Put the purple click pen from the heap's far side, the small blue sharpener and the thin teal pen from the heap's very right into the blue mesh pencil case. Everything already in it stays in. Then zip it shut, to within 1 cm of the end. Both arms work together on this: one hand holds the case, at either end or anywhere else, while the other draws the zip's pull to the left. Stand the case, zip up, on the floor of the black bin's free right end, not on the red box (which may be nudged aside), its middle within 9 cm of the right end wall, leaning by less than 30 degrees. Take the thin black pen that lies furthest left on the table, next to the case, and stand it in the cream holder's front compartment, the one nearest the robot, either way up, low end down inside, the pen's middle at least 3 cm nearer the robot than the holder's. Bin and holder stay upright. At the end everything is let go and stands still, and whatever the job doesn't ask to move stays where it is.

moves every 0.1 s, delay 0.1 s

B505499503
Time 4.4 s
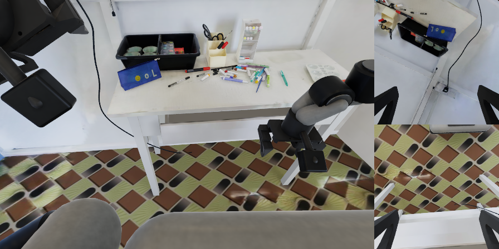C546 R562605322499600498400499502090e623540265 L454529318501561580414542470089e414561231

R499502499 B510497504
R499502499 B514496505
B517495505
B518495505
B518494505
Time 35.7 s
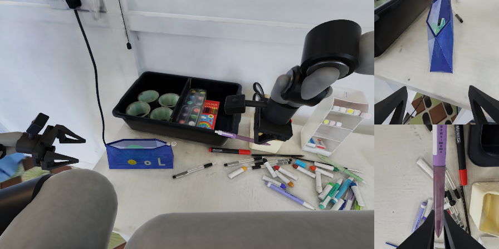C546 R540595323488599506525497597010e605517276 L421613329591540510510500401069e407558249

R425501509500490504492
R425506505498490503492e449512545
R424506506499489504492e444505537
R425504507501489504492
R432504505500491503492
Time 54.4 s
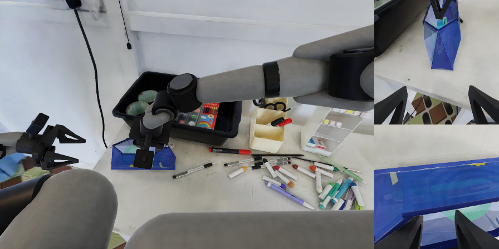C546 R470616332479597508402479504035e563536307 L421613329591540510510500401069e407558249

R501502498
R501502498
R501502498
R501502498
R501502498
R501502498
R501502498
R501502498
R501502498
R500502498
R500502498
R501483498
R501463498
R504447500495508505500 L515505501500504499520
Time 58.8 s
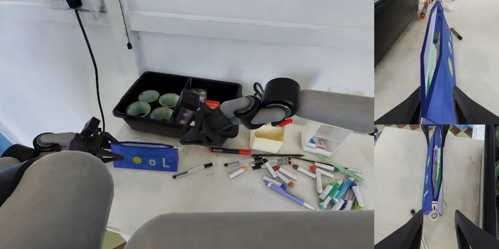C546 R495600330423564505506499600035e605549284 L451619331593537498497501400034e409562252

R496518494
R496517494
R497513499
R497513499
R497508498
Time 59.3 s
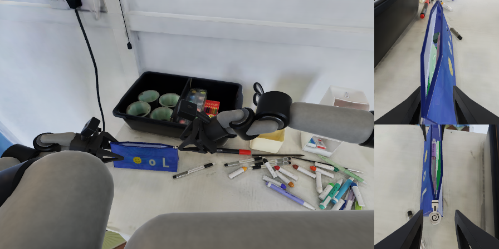C546 R493607329423564508509499600035e604554285 L451619331593537498497501400034e409562252

R499503498
R500501498
R500501498
R500501498
R500501498
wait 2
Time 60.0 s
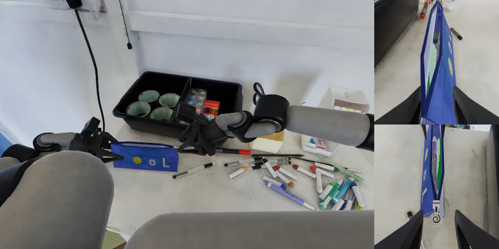C546 R493608329423564507509499600035e604555285 L451619331593537498497501400033e409562252

hold
R500500498500500499493
R500500497500500500493
R500500497500500500468
R499499498500500500472
R499499499500500500488
R499499499500499500488
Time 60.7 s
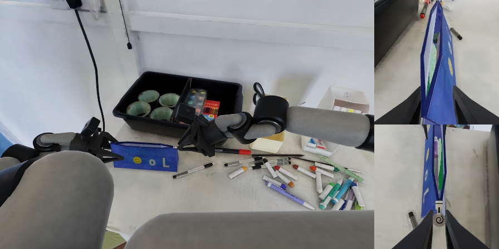C546 R493608328423564508509499600014e603555285 L451619331593537498497501400033e409562252

R500499499500499500488
R495499500499500492490
R489499500498500484490
R484499500498499480490
R482497501498499481490
R483497501498500482490
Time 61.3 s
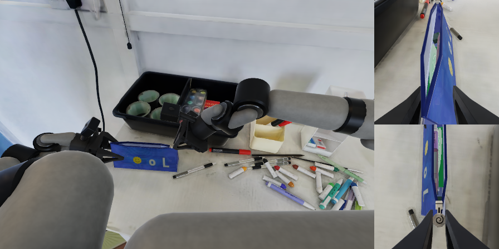C546 R489608329440580506509499600014e594553293 L451619331593537498497501400033e409562252

R483497501498500484490
R475498502499499490490
R467498503500499496490
R463499503
R463499503
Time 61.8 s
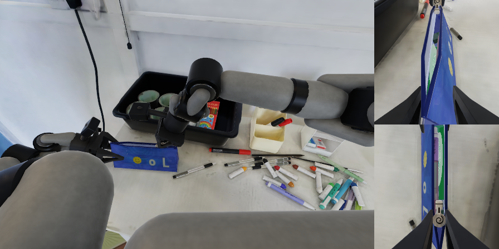C546 R478607330457590505509499600014e575553304 L451619331593537498497501400033e409562252

R464500503500500505490
R464500502499500508490
R465501502500500513490e490512499
R466501502501500516490
R469501502501500517490
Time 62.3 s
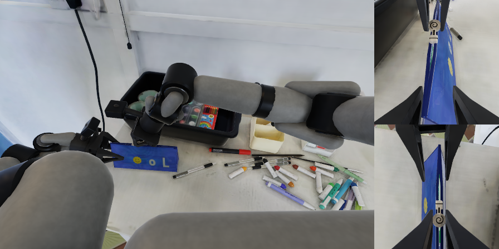C546 R461608331445584505509499600014e564558306 L451619331593537498497501400033e409562252

R470502503501500517490
R475501502501500512490
R481501502500500506490
R484501502
R485500502
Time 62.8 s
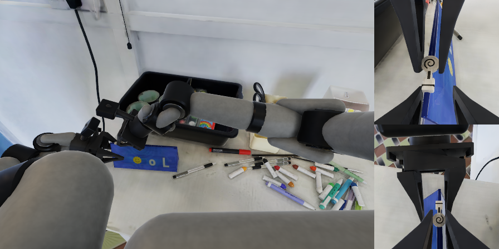C546 R449608332430571507509499600014e562564304 L451619331593537498497501400033e409562252

R491500501
R497500501
hold
hold
R500500501499500500523 L500500500500500500537
R500501500499500500523 L500500500500500500537
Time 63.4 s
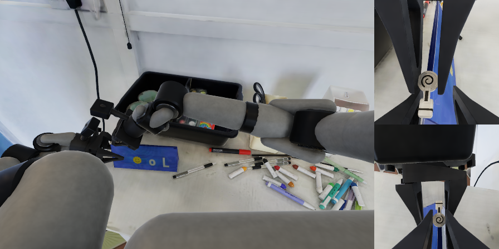C546 R446608332429571507509499600015e559564304 L451619331593537498497501400035e409562252

R509492498500500499518 L499499500500500500532
R518480498500500498500 L498496503501500501511
R522479498499500488505 L480495506
R526488504499502477500 L462496506
R520492501499501471508 L446484510501497503500
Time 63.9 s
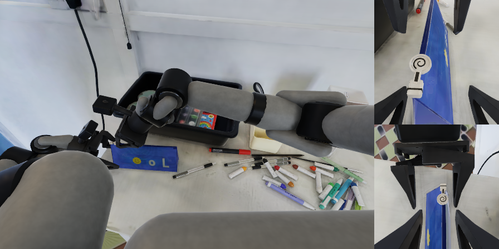C546 R453605331439579504509501600037e559559305 L446621329592538496497498400069e409561252

R513491497498499469506 L444471510502496505500
R511496497498499470509 L449464509502496508500
R510500495498498472507 L457463507502495509500
R508509495499498478500e457455490 L472473504501497507500
R506513499500499483500e463465487 L481484502500498506500
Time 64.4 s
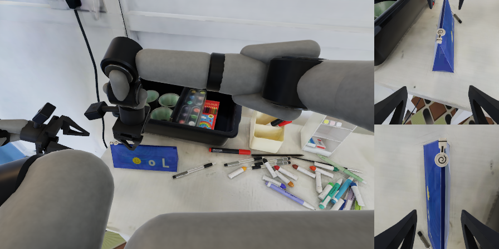C546 R462606330487599499509502600049e539541307 L422608333588547504504500400069e407553254

R503517501501500490500 L492492501
R501522501501499495500 L496496501
R500522498500499497500e487500494
R501519498e488498494
R499507500
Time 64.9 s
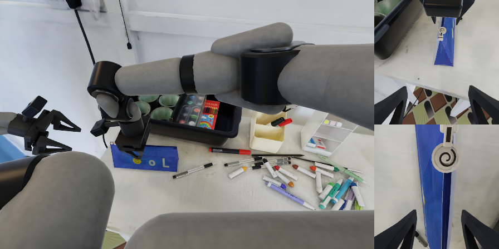C546 R464617330503600499509501600050e528534303 L419605333586550504505500400069e406547254

R498500501
R499498501
R499498501
R499498501500500499460
R499499501500500499460
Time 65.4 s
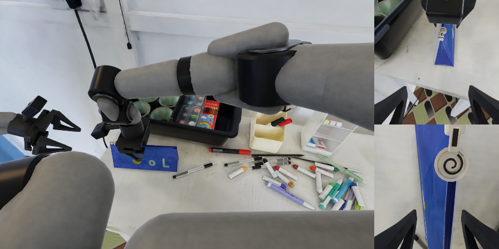C546 R464618330503600499509500600042e527534303 L419605333586550505505500400069e406547254

R499499499500500500466
R500500500500500500471
R501500500500500500472
R500500500500500500473
R500500499500500500474
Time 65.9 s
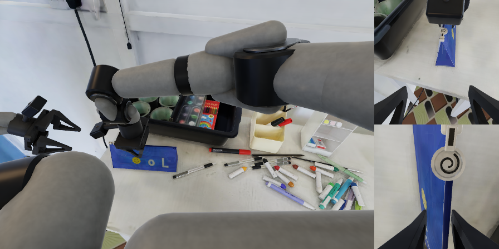C546 R463617330503600500509500600027e526533302 L419605333586550505505501400069e406547254

hold
hold
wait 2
R503482500
R507464499500500501490
R516443502501500504490
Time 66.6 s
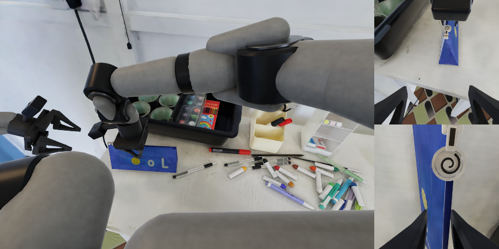C546 R463613328502600499508501600026e529530302 L419605333586550505505501400069e406547254

R528436504502501505490
R540438511502497505490e550442492
R545443515502491504490e551432479
R551464522503479500490
R551484530505469499490
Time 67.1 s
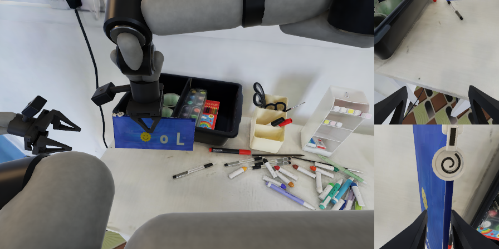C546 R477585329494600499494501600026e549509300 L419605333586550505506501400069e406547254

R556499528503465496490
R552498528502466497490
R550497528502466498490
R549499527502466497490
R552501528502467497490
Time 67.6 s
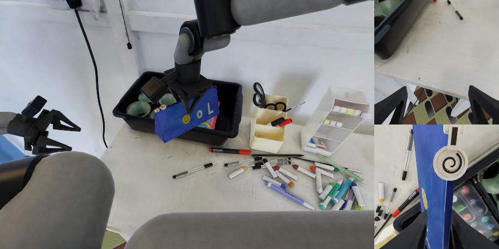C546 R501584342497600501433497574026e569500291 L419605333586550505506501400069e406547254

R552503527501468497490e531517500
R546504522501473497490e524518503
R538503520501477498490
R527502513501483498490
R517499511501490499490
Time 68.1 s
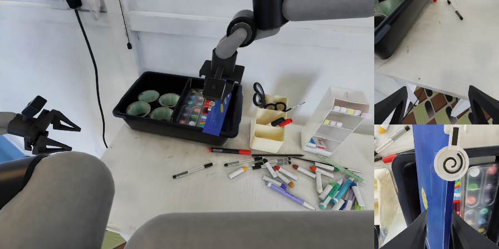C546 R522585353500600502405499531026e580506291 L419605333586550505506501400069e406547254

R508500505500495499490
R504499505
R502500502
R503499502
R503499502
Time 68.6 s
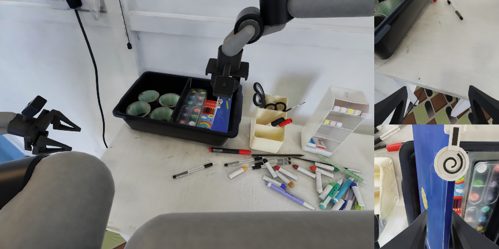C546 R525585355500600503403499524026e581507292 L419605333586550505506501400069e406547254

R502499502
R501499502
R502499501
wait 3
R506502515
R513504531
R516512536
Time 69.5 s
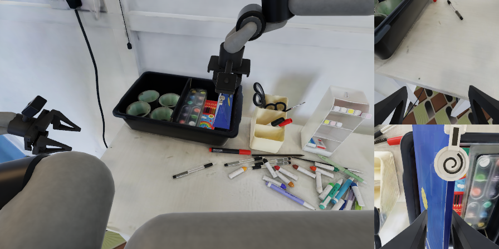C546 R527584360501600504403500524026e580509293 L419605333586550505506501400069e406547254

R511520530499501500490
R503529516
R499535504
R495538499
R497538499e503523506
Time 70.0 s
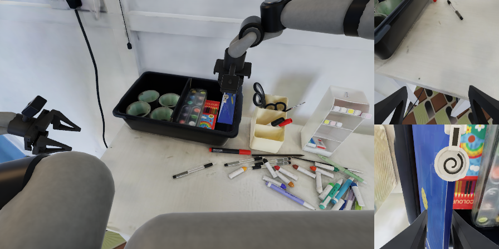C546 R532595371501600504403500525026e576519300 L419605333586550505506501400069e406547254

R499531499e504520505
R497524498
R499517499
R500516500
R499514501
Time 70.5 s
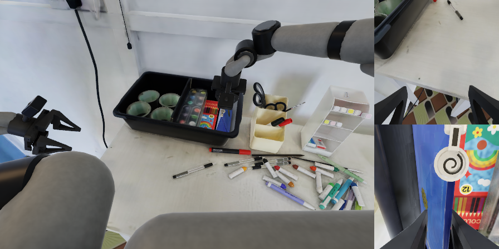C546 R532608371501600504403500525025e576526302 L419605333586550505506501400069e406547254

R497514500
R497512501
R496511501
R495510501
R496510501
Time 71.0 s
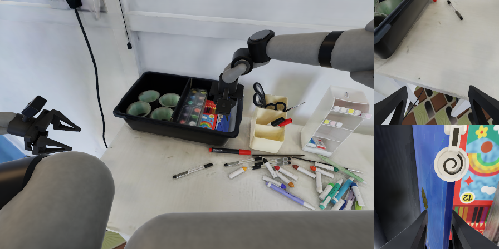C546 R531614371502600503403501525025e575530304 L419605333586550505506501400069e406547254

R497507501
R498503500
R498500501501500501515
R498500501501500501515
R498500500500501501513
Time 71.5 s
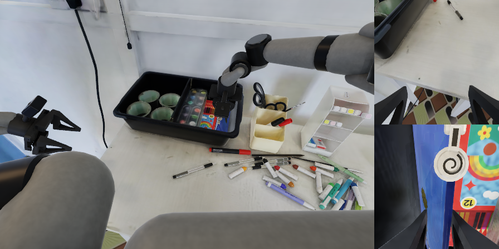C546 R530616371502600503403501525031e574531304 L419605333586550505506501400069e406547254

hold
hold
hold
hold
hold
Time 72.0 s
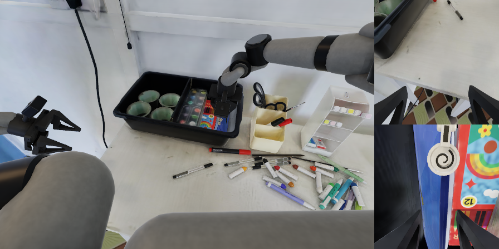C546 R530616372501600504403500526039e575530304 L419605333586550505506501400069e406547254

R496485491
R494470482
R492453472501500499500
R496444469502503498500
R485461459503515496500
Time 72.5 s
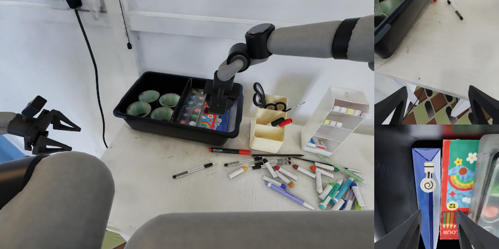C546 R524604361499600503403498526039e579522300 L419605333586550505506501400069e406547254

R473481453505527495500e507472482
R465498446504530494500e494484494
R461505446503531495500
R461508448504532494500
R455507448505531495500
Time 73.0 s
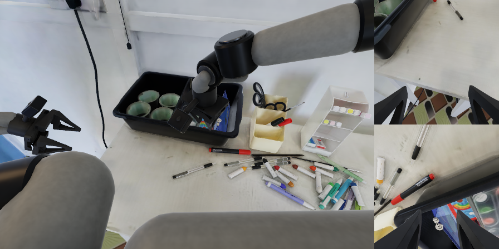C546 R510598337510599508431501572039e577512295 L419605333586550505506501400069e406547254

R458517452504526496500
R463524458502521497500
R477535473500512499500
R487541487499504500500
R498535496
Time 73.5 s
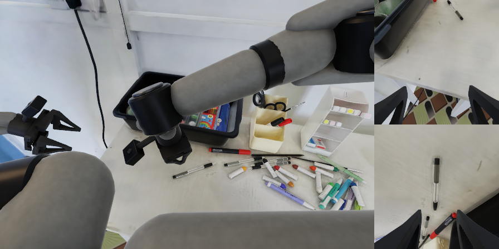C546 R493608318518598508462499592039e555524305 L419605333586550505506501400069e406547254

R500525500
R499510502
R498503501
hold
hold
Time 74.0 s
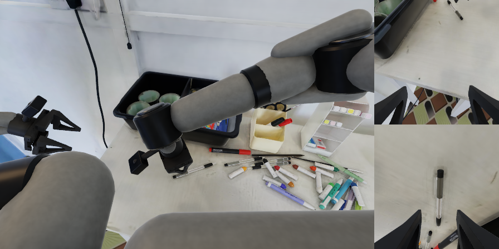C546 R495617318520598507464501593039e554532307 L419605333586550505506501400069e406547254

R499500502
R499500502
R499512502501501500489
R499525501501502500489
R501527498499502500495
R501521498
R500514500
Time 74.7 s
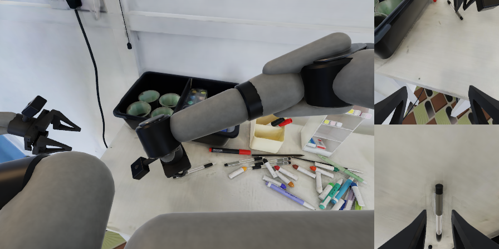C546 R494625318519598507466500594028e553538307 L419605333586550505506501400069e406547254

R500511500
R500509499
R500507500e495498500
R500504500e495496500
hold
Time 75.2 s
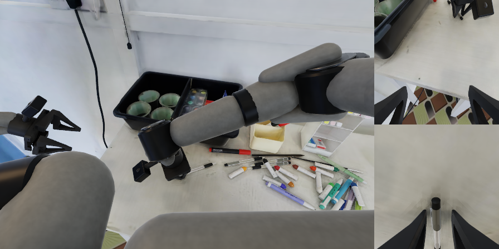C546 R494630319519598507466500594028e552541307 L419605333586550505506501400069e406547254

R501500499500500499472
R501501499500500499472
R501501500500500500487
R502501500500500500493
R502500500500500500493
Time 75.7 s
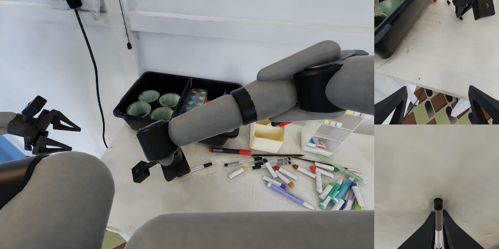C546 R494629318519598507466500594008e552540307 L419605333586550505506501400069e406547254

R500500499500500500493e497496500
Re497496500
R501501499
hold
hold
hold
